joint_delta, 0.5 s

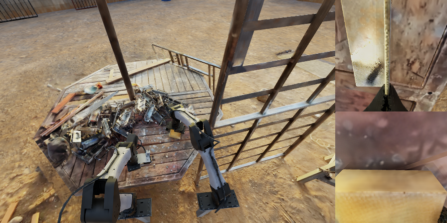R joints 22 138 117 -69 0 41, 434 -55 27, 0 0 -100, -34 -94 0, 85. L joints -6 75 44 -56 -1 72, 204 213 62, 5 2 -100, -98 -21 -5, 3. Camera -121 32 884, 67 -4 -74, -8 -100 -2

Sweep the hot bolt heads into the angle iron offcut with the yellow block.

R505479510472503503460 L021330397479392086497
